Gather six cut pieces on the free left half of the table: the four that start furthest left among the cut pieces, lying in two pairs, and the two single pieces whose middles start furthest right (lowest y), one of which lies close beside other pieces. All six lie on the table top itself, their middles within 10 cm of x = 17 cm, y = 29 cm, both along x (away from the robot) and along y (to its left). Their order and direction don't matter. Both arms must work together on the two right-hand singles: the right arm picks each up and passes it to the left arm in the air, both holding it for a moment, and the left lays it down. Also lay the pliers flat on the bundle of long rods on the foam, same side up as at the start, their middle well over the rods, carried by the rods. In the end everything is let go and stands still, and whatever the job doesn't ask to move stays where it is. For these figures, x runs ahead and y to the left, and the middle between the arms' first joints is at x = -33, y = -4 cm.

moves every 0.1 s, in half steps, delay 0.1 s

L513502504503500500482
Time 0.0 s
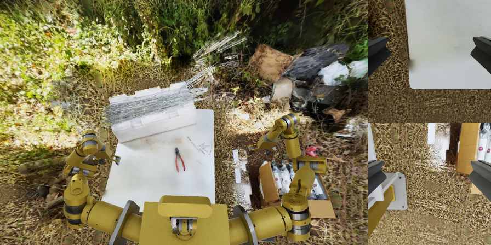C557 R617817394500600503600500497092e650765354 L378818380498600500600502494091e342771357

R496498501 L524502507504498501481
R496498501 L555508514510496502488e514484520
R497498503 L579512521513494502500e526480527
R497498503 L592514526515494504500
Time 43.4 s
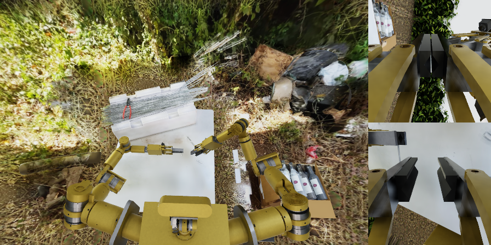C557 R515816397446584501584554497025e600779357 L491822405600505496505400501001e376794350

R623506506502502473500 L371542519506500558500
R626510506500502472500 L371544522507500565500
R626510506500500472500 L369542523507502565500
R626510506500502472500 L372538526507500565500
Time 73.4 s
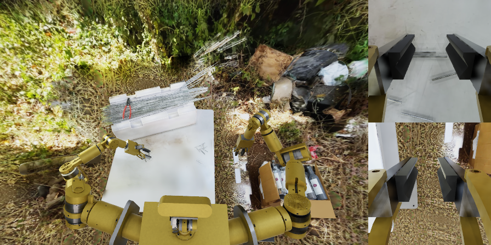C557 R587821397500600500600500496025e632761363 L430856415553585509524495403039e338768354

L428434466473456518500
L421442462473452521500
L423442463474450522500
L424442462478448524500
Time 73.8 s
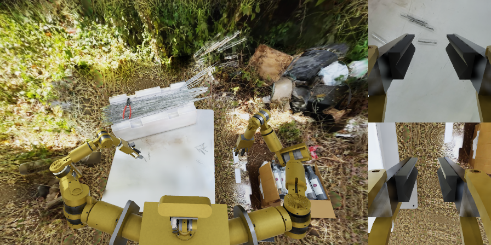C557 R587821397500600500600500496025e632761363 L416845407538592506556482419039e332760353

L426442463481448521500
L426442461484448521500
L423442461484446524500
L430446465488450522500e500486506
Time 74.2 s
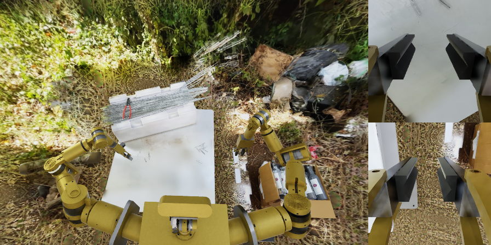C557 R587821397500600500600500496025e632761363 L398834397519598502587484454039e329753354

L435448468493452521500e501490507
L451458469494462517500
L461466480497470514500
L475478488500480508500
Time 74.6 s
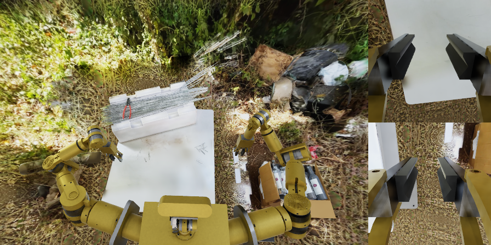C557 R587821397500600500600500496025e632761363 L384824390503600499599497488039e329750355

L486486494501490504500
L493494496500494503500
hold
hold
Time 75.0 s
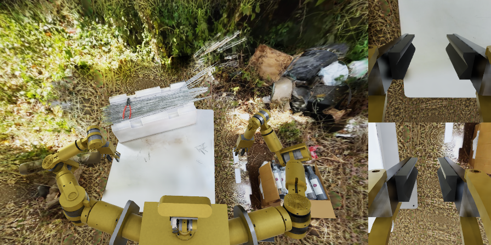C557 R587821397500600500600500496025e632761363 L381822388500600499600500496039e329749355

hold
hold
hold
hold
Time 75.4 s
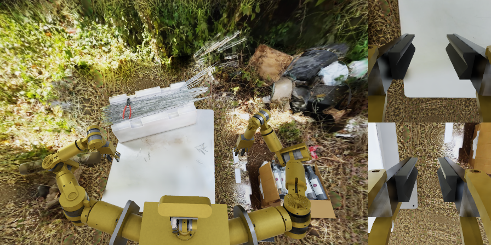C557 R587821397500600500600500496025e632761363 L381822388500600499600500496039e329749355

hold
hold
hold
hold
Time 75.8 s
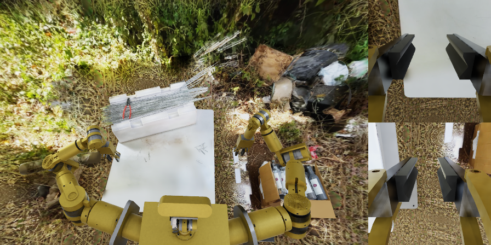C557 R587821397500600500600500496025e632761363 L381822388500600499600500496039e329749355

hold
hold
hold
hold
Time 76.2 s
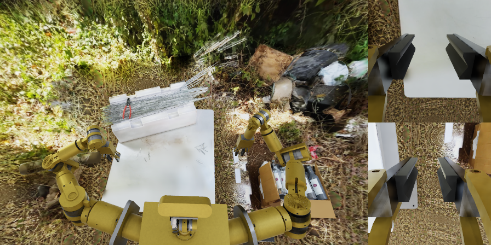C557 R587821397500600500600500496025e632761363 L381822388500600499600500496039e329749355

done
